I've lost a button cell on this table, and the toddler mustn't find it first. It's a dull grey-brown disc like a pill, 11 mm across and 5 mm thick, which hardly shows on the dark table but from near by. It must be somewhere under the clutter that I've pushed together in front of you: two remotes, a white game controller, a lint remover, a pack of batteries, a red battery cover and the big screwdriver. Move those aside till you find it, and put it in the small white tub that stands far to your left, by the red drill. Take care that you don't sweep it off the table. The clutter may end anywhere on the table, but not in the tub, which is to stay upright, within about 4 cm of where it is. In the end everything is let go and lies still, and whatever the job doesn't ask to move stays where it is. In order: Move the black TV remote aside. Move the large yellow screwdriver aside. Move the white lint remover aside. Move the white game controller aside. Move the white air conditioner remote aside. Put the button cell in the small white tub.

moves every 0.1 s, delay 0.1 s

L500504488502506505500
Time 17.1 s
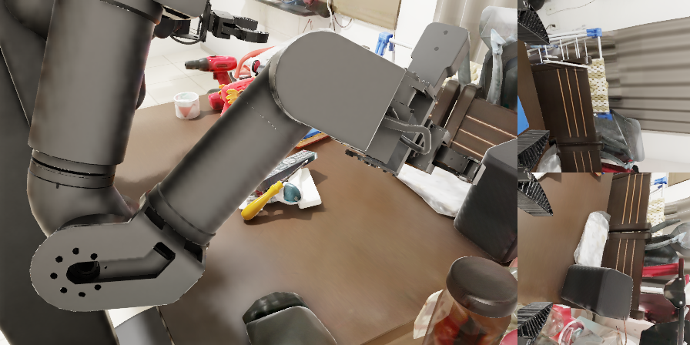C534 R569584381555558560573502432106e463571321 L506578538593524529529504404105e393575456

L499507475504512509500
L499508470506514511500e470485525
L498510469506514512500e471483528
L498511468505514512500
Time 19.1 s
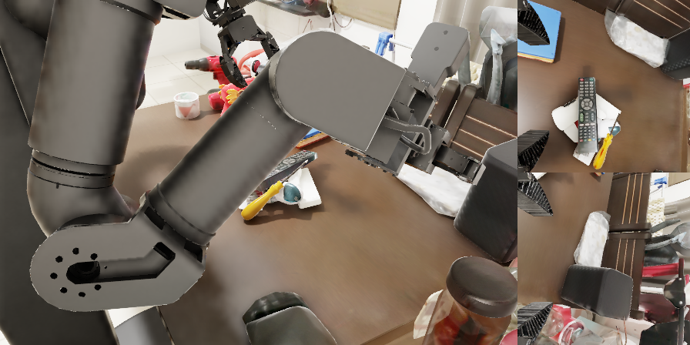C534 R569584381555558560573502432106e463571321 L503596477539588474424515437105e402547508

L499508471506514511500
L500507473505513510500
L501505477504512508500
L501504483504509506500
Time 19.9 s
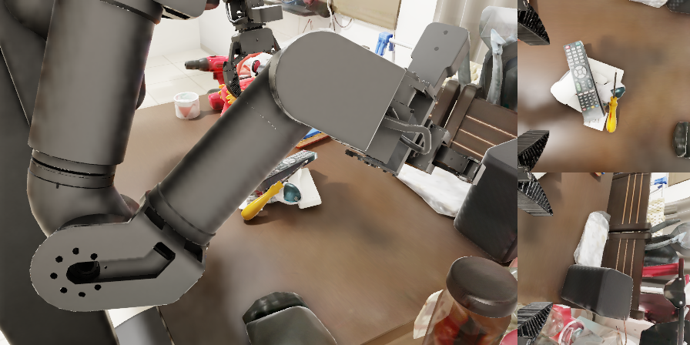C534 R569584381555558560573502432106e463571321 L502600463515596476409504458105e423543512

L500502493502504503500
L501501493501503503500
L500502493501503503500
L501502494502504502500
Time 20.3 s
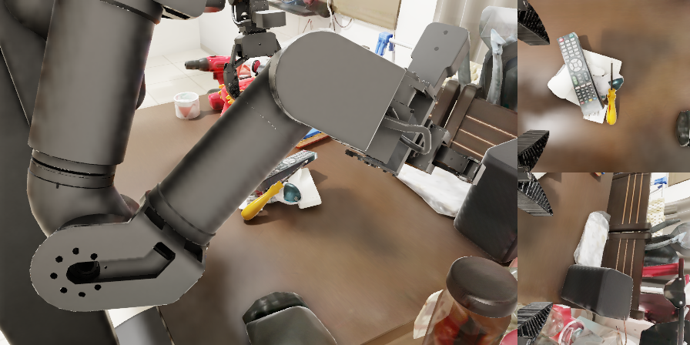C534 R569584381555558560573502432106e463571321 L502601461511597477408501462105e427542512

L500502496501503502500
hold
hold
hold
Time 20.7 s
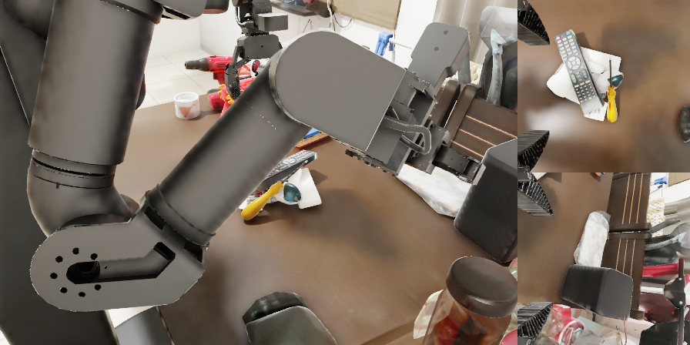C534 R569584381555558560573502432106e463571321 L503601460509597477407500464105e430542512

hold
L503502500501507498463
L506505502503515496463
L507508505503517495468
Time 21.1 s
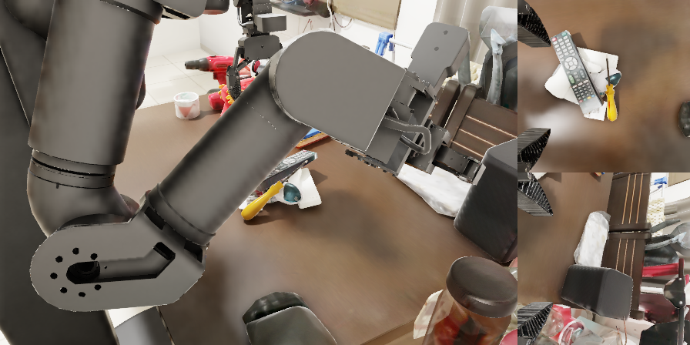C534 R569584381555558560573502432106e463571321 L504602459509597478403503475085e429541512

L508508505503516495483
L507508505503516496500
L508508505504517495500
L509507507504517495500
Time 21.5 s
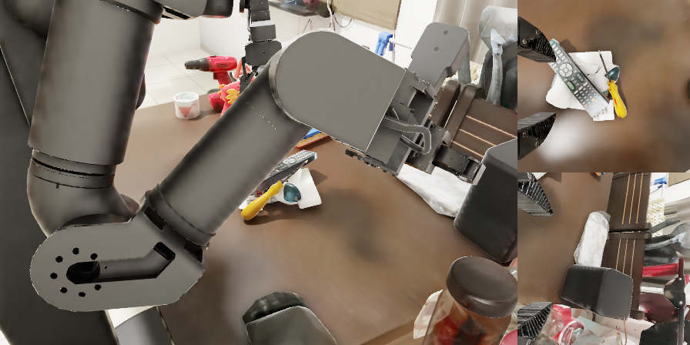C534 R569584381555558560573502432106e463571321 L507605460510597479401511500069e427539514

L508507506503517495500
L508507506503516495500
L508508506503516495500
L509508505503517495500
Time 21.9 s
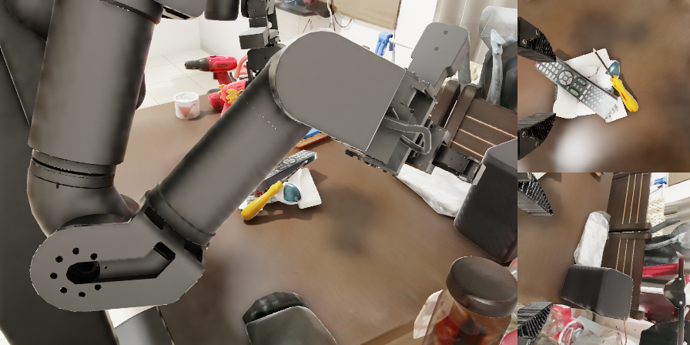C534 R569584381555558560573502432106e463571321 L510608462512597480406518529069e427537515

L508508506504517495500
L508507505504517495500
L509507504503517495500
L509506504503515496500
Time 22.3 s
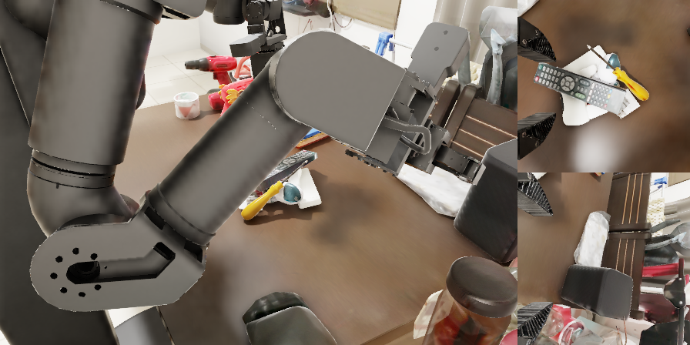C534 R569584381555558560573502432106e463571321 L513611463514597481416522550069e429536515

L507506504503513497500
L506504503502511497500
L506504504502510497500
L507504503502511496500
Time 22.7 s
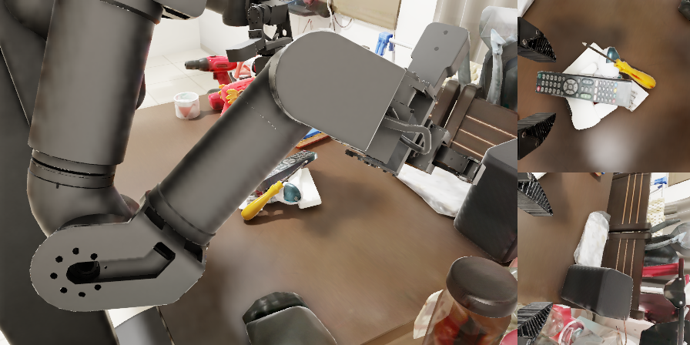C534 R569584381555558560573502432106e463571321 L515613464515597482427523565069e431535515

L506505502502511496500
L503503502501506498500
L502501501
hold
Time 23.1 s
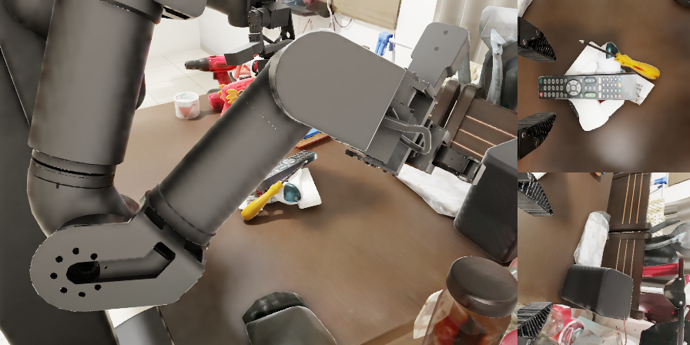C534 R569584381555558560573502432106e463571321 L516614465516597482435524572069e433535515

hold
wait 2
L503514499
L506529497
L503530497
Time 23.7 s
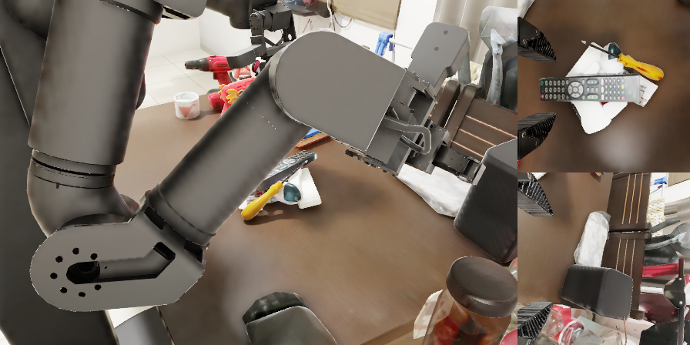C534 R569584381555558560573502432106e463571321 L519619464517597482435525572069e435536513

L503530496
L505531496
L502530495
L500517498
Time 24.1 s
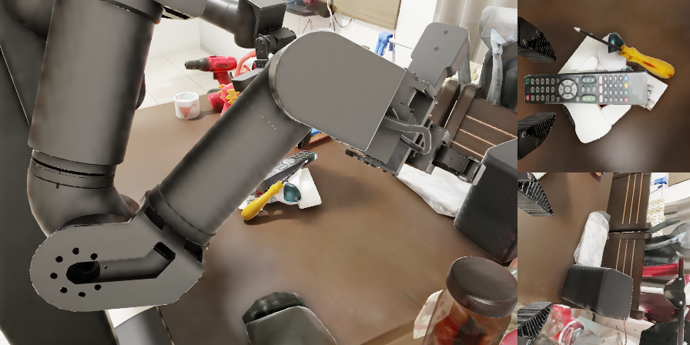C534 R569584381555558560573502432106e463571321 L521630463517597482435525572069e438541510

L500514498
L502515498
L500515497
L500512498
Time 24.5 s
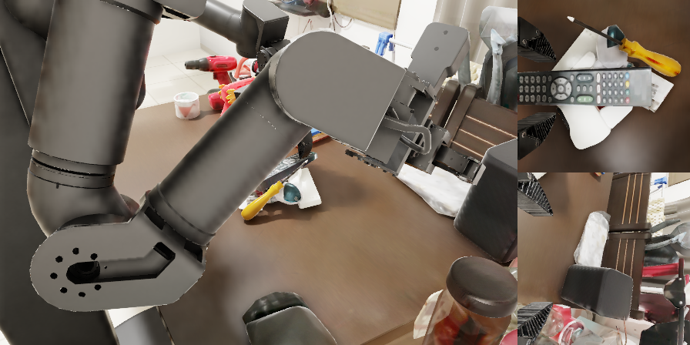C534 R569584381555558560573502432106e463571321 L521635462517597482435524572069e440543508

L500510498
L500509498
L500509498
L500509498
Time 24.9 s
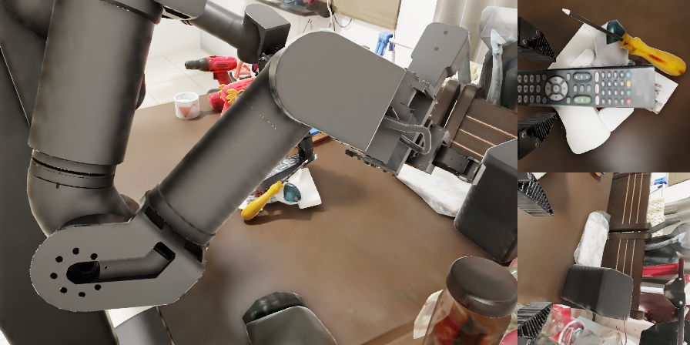C534 R569584381555558560573502432106e463571321 L522639461517597482435525572069e441544506

L499509498
L499505499
L499503500
hold
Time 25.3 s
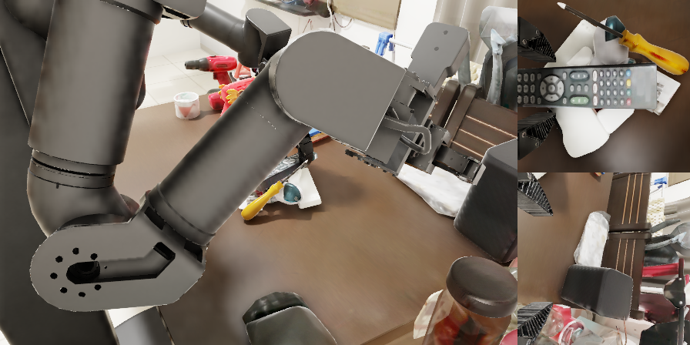C534 R569584381555558560573502432106e463571321 L522641461517597482435524572069e442545505

hold
hold
hold
L499500499500500500460
L499500499500500500460
